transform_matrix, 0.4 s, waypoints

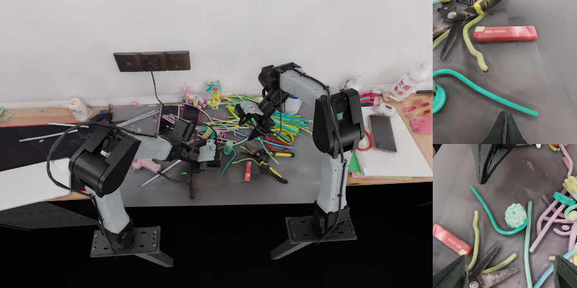R 324 -101 117, -29 59 -75, 93 35 -8, 68. L 236 8 37, -10 -78 -62, -98 18 -6, 0. Camera -146 24 861, 49 -2 -87, -6 -100 -1
right matrix: -0.218 0.933 -0.286 0.324 0.724 0.351 0.593 -0.101 0.654 -0.078 -0.752 0.117; gripper: 0.068
left matrix: -0.156 -0.983 -0.101 0.236 -0.600 0.176 -0.781 0.008 0.785 -0.061 -0.617 0.037; gripper: 0.000

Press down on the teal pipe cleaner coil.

right matrix: -0.262 0.935 -0.239 0.330 0.712 0.354 0.606 -0.101 0.651 -0.012 -0.759 0.140
left matrix: -0.257 -0.962 -0.096 0.248 -0.510 0.219 -0.832 0.007 0.821 -0.164 -0.547 0.079
